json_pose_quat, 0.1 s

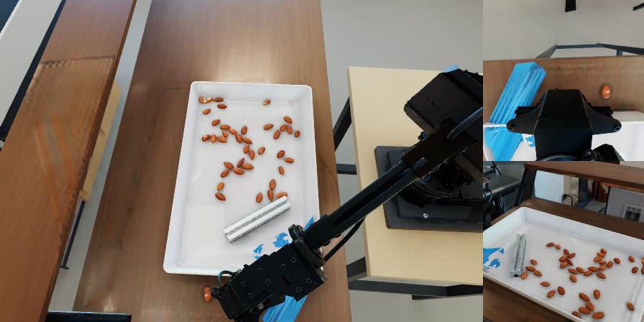R 313 215 32, 0 1 -100, 100 -4 0, 17. Camera 320 241 541, 2 -44 -90, -100 -4 0
{"arm": {"position": [0.313, 0.215, 0.032], "rotation": [0.003, -0.720, -0.693, -0.005], "gripper": 0.017}}

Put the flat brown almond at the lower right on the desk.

{"arm": {"position": [0.312, 0.214, 0.019], "rotation": [0.001, -0.717, -0.697, 0.002], "gripper": 0.002}}
